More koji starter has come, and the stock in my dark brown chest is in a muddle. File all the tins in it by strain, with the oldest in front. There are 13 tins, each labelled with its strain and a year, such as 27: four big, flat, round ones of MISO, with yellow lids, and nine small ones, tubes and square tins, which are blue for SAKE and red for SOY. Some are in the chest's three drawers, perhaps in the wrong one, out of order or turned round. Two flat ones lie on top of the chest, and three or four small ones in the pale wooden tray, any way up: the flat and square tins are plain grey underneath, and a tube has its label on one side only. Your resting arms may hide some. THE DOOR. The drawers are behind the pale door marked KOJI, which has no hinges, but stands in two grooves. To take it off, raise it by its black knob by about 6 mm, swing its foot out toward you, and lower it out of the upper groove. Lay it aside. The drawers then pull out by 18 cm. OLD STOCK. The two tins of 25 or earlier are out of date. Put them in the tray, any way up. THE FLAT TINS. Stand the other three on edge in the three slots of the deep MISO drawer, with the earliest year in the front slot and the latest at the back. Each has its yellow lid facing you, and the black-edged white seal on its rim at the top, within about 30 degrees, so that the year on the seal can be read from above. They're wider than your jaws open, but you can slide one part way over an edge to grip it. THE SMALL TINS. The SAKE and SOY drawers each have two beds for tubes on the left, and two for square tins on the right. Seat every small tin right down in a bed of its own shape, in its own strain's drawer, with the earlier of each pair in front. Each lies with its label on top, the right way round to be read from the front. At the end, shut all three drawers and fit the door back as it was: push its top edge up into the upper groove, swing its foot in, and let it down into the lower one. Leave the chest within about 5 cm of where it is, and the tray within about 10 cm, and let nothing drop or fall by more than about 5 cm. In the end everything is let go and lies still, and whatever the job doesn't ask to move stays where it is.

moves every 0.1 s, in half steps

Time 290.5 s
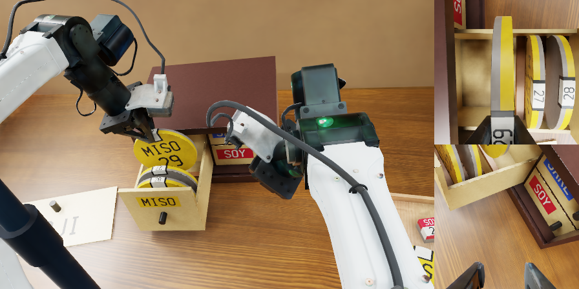C544 R497619354455570555557474578026 L447621382532595502492505400012

L491514488
L491514488
L491508488
L491502488
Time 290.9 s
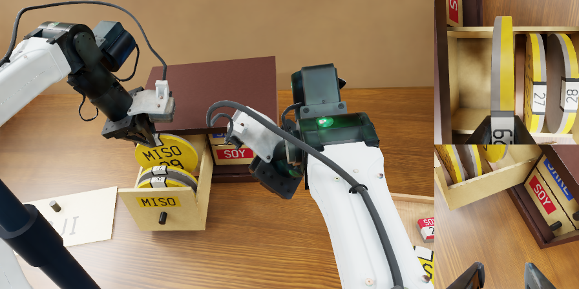C544 R497619354455570555557474578026 L447624382532595502492504400012

L492496490
L492496490
L492496490
L492496490
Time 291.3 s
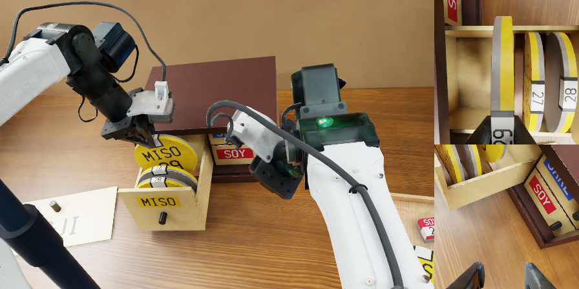C544 R497619354455570556557474578026 L446624381531595502492505400012

L494496493
L497498497
hold
hold
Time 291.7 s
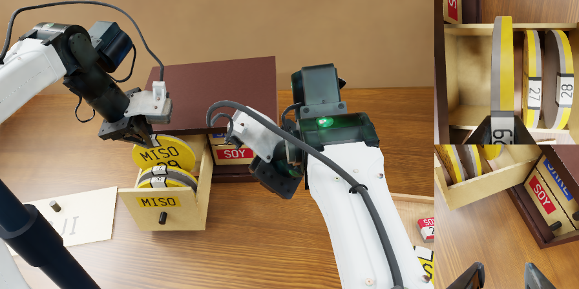C544 R497619354455570556557474578026 L446623381531595503492506400012

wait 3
L502514502496500501490
L503526503493500504490
L503536503489500504490
L503548505485500507490
L506558507483500508490
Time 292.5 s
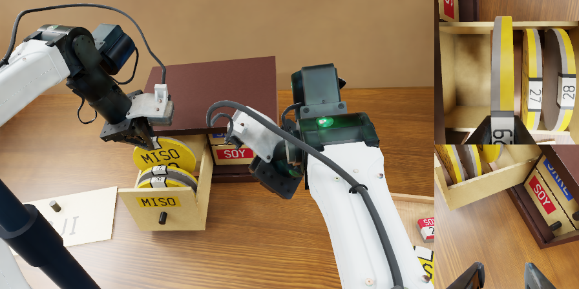C544 R497619354455570556557474578026 L446626381530595501492503400012

L506562507481500508490
L503558505487502505490
L501554504493502504490
L500548502496502501490
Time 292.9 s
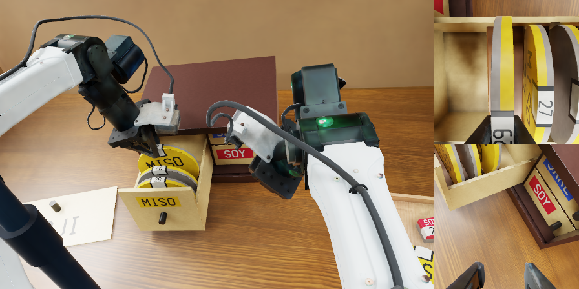C544 R497619354455570556557474578026 L446633382528596498491500400012

L500540500
L500526498
L500520500
L500522500500500500490
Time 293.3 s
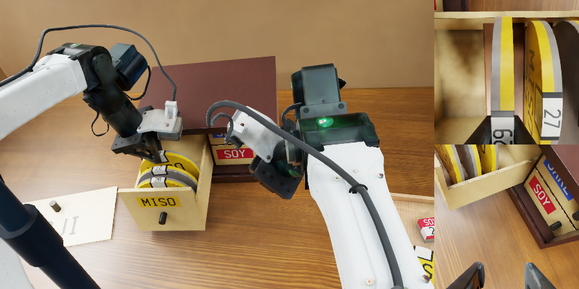C544 R497619354455570556557474578026 L446637382528596497491500400012

L500524500
L500518498
L500506500
hold
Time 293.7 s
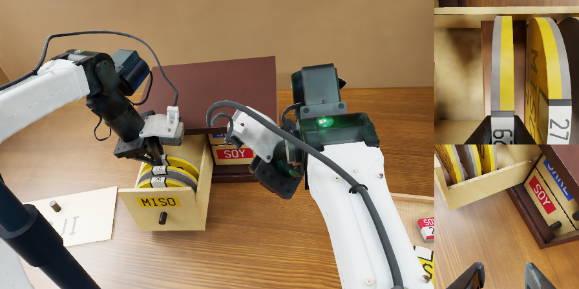C544 R497619354455570556557474578026 L446639382527596497491500400012

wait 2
L500502500500500498515
L500502500500500498515
L500502500498500498512
hold
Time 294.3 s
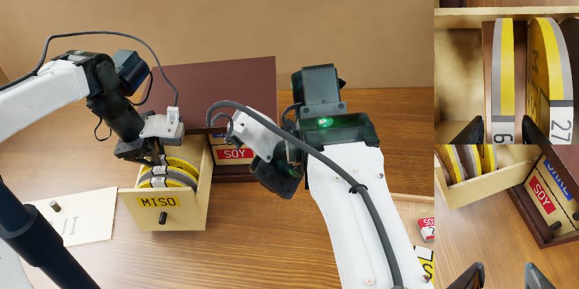C544 R497619354455570556557474578026 L446639382528596498490500400025

hold
hold
L500482498503498497500
L500464498509500496500
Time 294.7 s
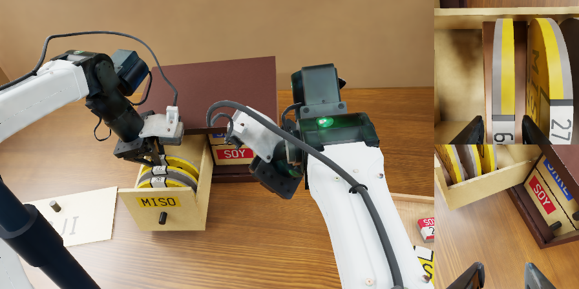C544 R497619354455570556557474578026 L446639382529596498491501400025

L497436497519500492500
L496416493524500489500
L505428476521498492500
L512454463514498497500
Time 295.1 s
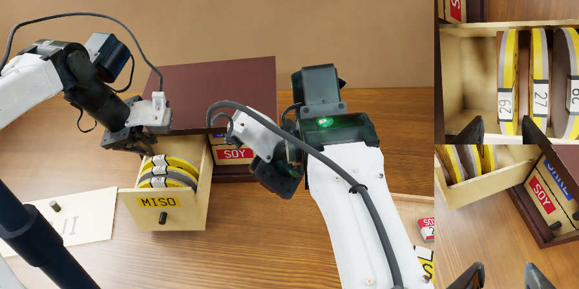C544 R497619354455570556557474578026 L446626380534593510491513401025

L518480459505498503500
L519494463503498505500
L510500478501496506500
L505510487500494508500
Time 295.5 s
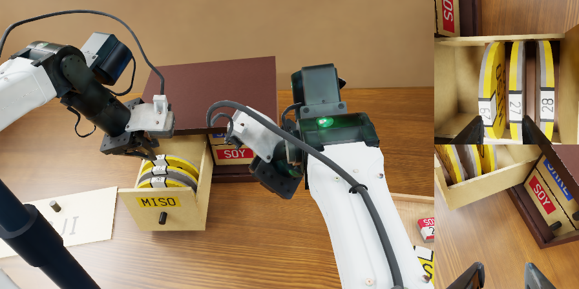C544 R497619354455570556557474578026 L448624375535593510491515402025

L505516493498494509500
L507522492496496509500
L507526494494498509500
L507530494494498509500
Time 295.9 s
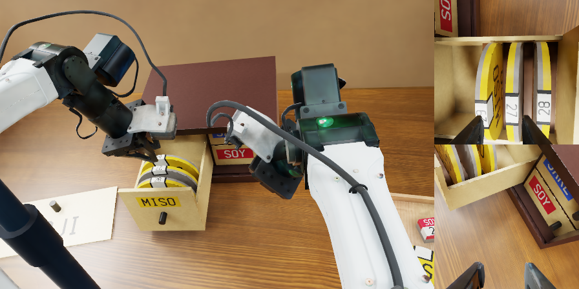C544 R497619354455570556557474578026 L449624374533594510491514401025

L507536494492498512500
L507538494492498512500
L505534497492498510500
L504528499494498509500
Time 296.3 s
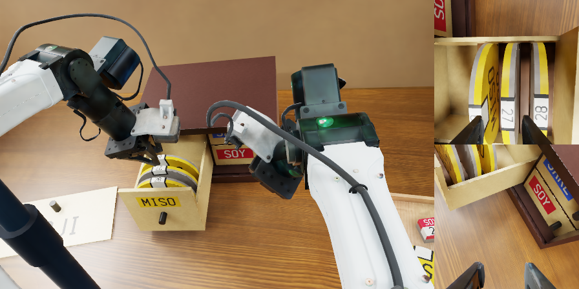C544 R497619354455570556557474578026 L449626374532594509491512401025

L504524499496498509500
L504522499496498509500
L504522499495498507500
L502518500497498507500
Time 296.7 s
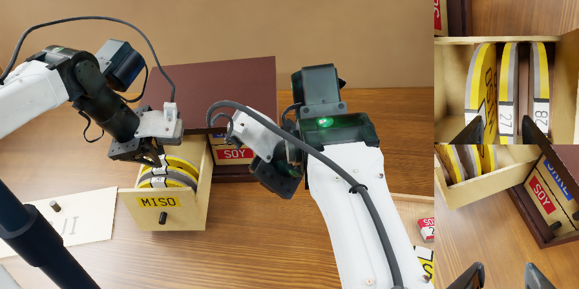C544 R497619354455570556557474578026 L450628373530595507491510401025

L500510500
L500504500
L500504500
hold
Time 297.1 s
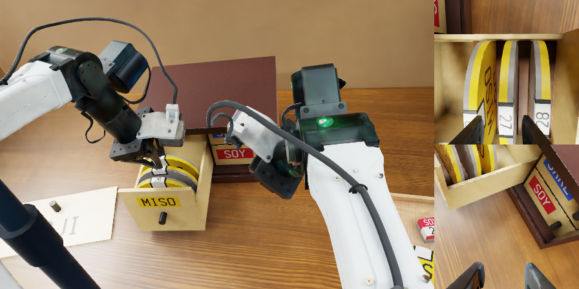C544 R497619354455570556557474578026 L450629374528596508492510401025

hold
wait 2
L502516500494502501500
L504528501491502504500
L504530499491502504500
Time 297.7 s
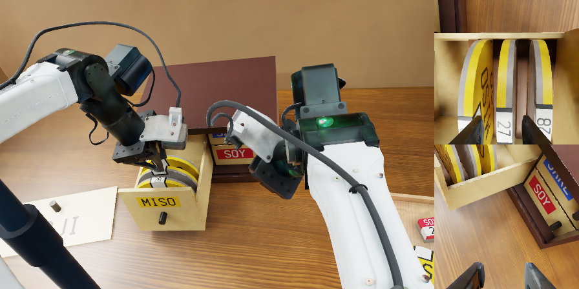C544 R497619354455570556557474578026 L450632374526596504492507401025

L502526500493502504500
L502518500494502501500
L502518500494502501500
L502512500
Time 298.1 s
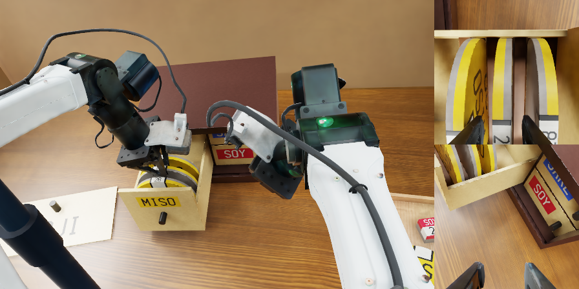C544 R497619354455570556557474578026 L450636374524597501492503400025

L502512500496502501500
L502512502496502501500
L502516502494502501500
L502514502
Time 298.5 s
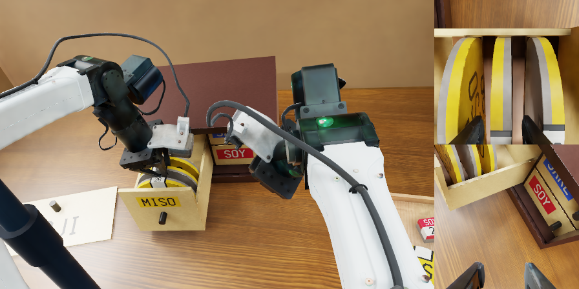C544 R497619354455570556557474578026 L450639374522598498491500400025

L502506502
hold
hold
hold
L502500502500500498474
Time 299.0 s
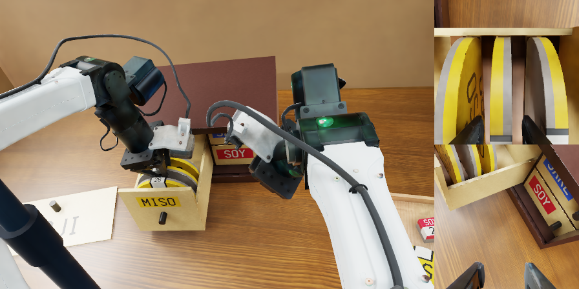C544 R497619354455570556557474578026 L450639374522598498491500400018

L502500502500500498474
L502500500498500498489
L502500500498500498489
L502500500498500498489
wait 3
L504498499
L504500499
L504498499
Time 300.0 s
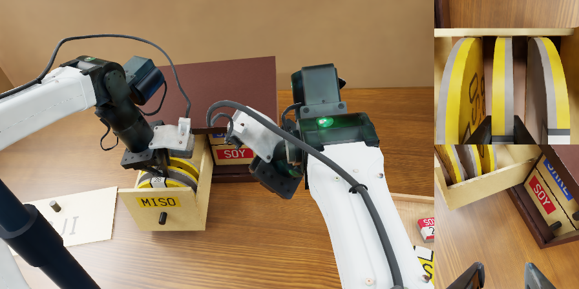C544 R497619354455570556557474578026 L450639374522598498491500400012

hold
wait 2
L502482500
L502466500
L502436500505500497490
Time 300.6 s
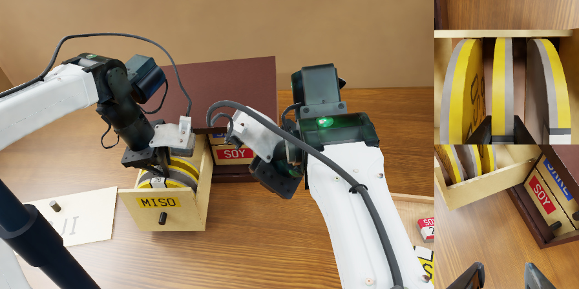C544 R497619354455570556557474578026 L450638374522598496491497400012

L497410497511500494490
L497410497513500493490
L492402493517500492490
L490390492519498492490
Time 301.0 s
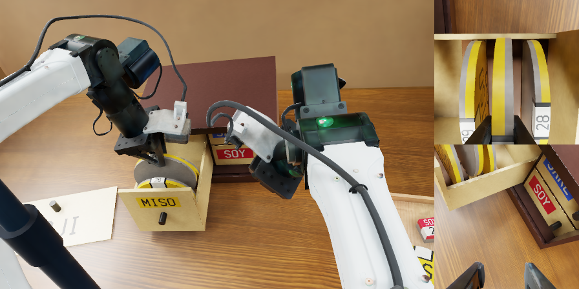C544 R497619354455570556557474578026 L450629374523597496491498400012

L488394492519498492490
L467398489525498493490
L443408494534498497490
L443422494533498499490
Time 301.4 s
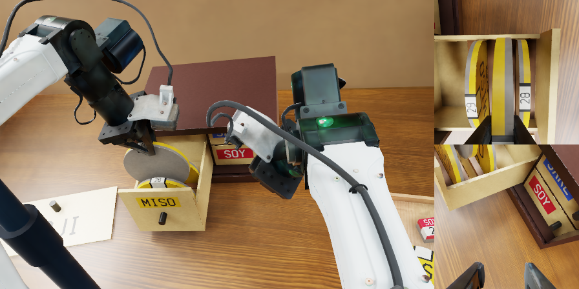C544 R497619354455570556557474578026 L448617371527596501490504401012

R473492506497492497500 L427436495533498503490
R443488512494484493500 L417456493532498507490
R419482515490478492500 L406464489533498509490
R439488509492484493500 L423468496531498510490
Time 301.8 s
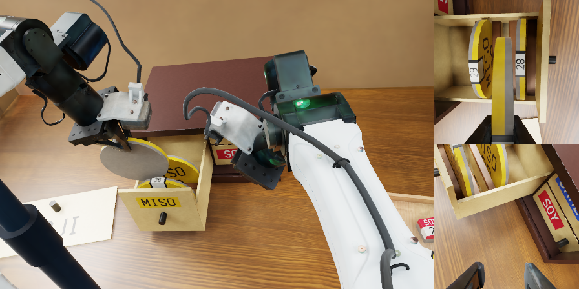C544 R489617357453573549548474584026 L439612369528595510491513401012

R439492511492486493500 L421468494532496507490
R432498508490482492500 L414474492532494507490
R415498512488478492500 L399474485534492507490
R439502509491484494500 L420472488530494506490
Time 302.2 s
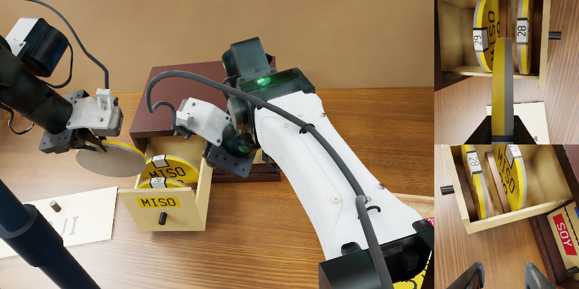C544 R478617360451577540538477590026 L428609367529593521494524403012

R439506509492484493500 L437478493522486506490
R430508509490482492500 L453488498513478503490
R414512510490476492500 L453494498508470500490
R436512507492482493500 L458490497508472500490
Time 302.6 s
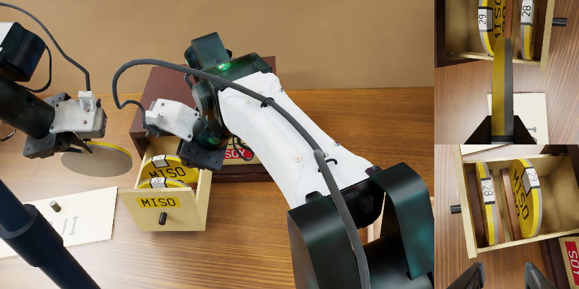C544 R466618362450581531527480594026 L423608367528592525501526403012

R438518507492482493500 L462488496508470498490
R432520506492480491500 L467488497505466497490
R416528510492474491500 L467490497503462495490
R437526503492480491500 L471490498503468497490
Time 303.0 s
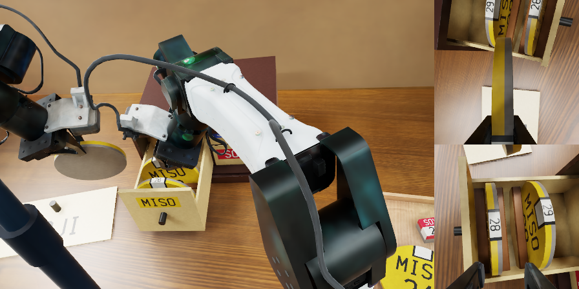C544 R456622365451584522518484597026 L420608366528592527514524404012

R453538502490484492500 L469490496501462496490
R464550502488486490500 L464490495500454492490
R471542500490488492500 L458492495498446490490
R482528494495490495500 L458492495498442488490
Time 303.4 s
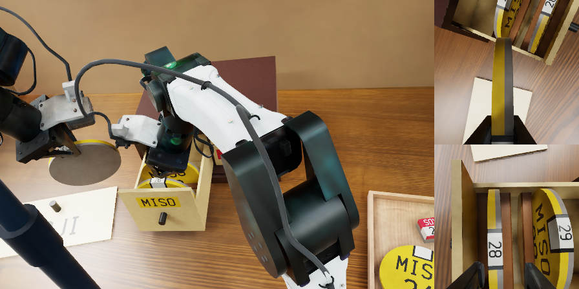C544 R451629367453587515513490599026 L417609367527592528534518407012

R488506492500492498500 L460492494496440489490
R490496492502494500500 L460492494496440489490
R490496492502494500500 L460492494496440489490
R490496490502494500500 L460492492496440489490
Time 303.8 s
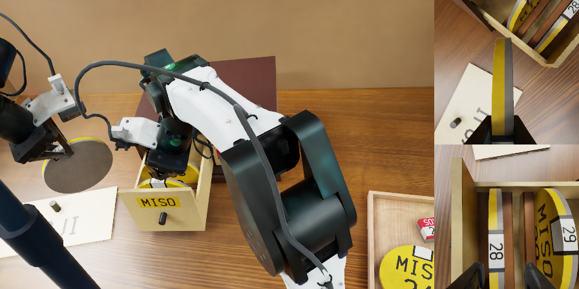C544 R451630366454587514512490599026 L413609367527592529558508419012

R490496492 L460492492496440489490
R495496495 L459494490494440489490
L459494490494438489490
L461496488494438489490
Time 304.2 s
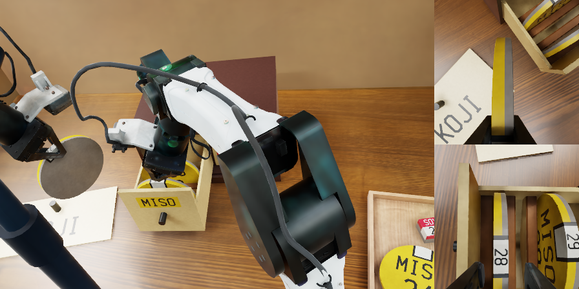C544 R450629366453587514510489599026 L409610367526592530578498437012

L461496488494440489490
L458494486492440490490
L461494488492440490490
L461494488492440490490
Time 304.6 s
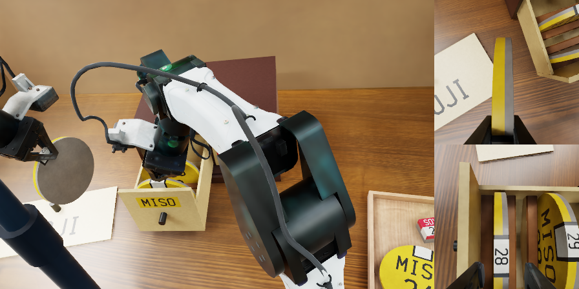C544 R450629366453587514510489599026 L405610367525592530591488461012

L461494490494440489490
L461496488492440490490
L461498488492440490490
L463498488490440490490
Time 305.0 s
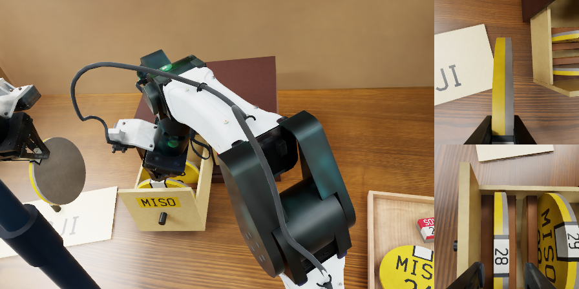C544 R450629366453587514510490599026 L401610367525592531597478488012

L463500488490440490490
L463500488490440490490
L461500488490440490490
L461502488488440490490
